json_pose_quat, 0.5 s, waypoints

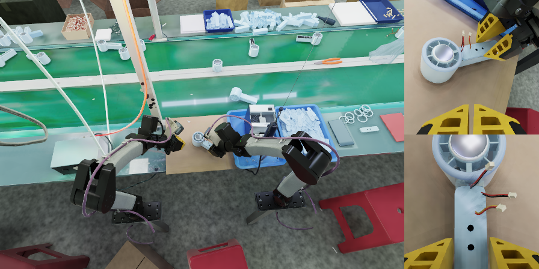R 262 -44 51, 39 46 -80, 78 -63 1, 25. L 257 93 120, 14 -80 -58, -85 -40 35, 0. Camera -171 28 962, 48 -3 -88, -8 -100 -2
{"right": {"position": [0.262, -0.044, 0.051], "rotation": [0.132, -0.856, -0.408, -0.289], "gripper": 0.025}, "left": {"position": [0.257, 0.093, 0.120], "rotation": [0.366, 0.790, -0.408, 0.275], "gripper": 0.000}}

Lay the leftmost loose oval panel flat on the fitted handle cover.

{"right": {"position": [0.261, -0.043, 0.058], "rotation": [0.134, -0.855, -0.408, -0.289], "gripper": 0.038}, "left": {"rotation": [0.366, 0.790, -0.408, 0.274]}}
